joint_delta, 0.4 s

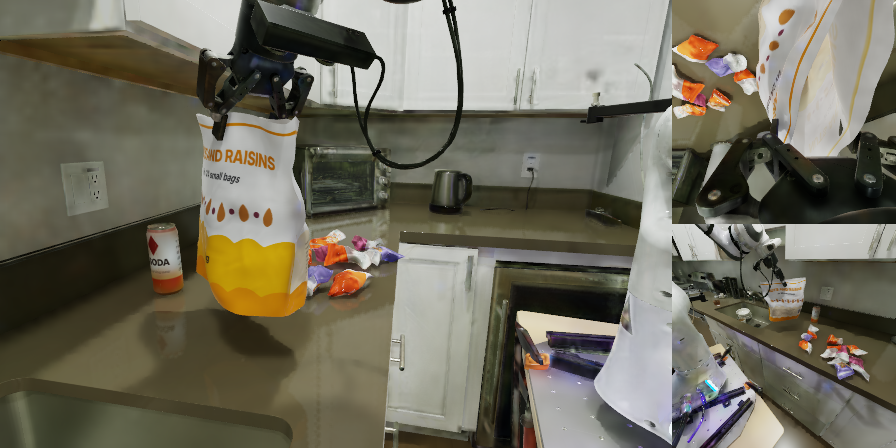R joints -13 -19 28 -137 -21 144 60, 541 96 312, 46 -24 -86, 49 87 2, 72. Camera 237 527 307, 36 -91 -22, -93 -37 2

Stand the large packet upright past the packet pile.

R513493487509514475475460
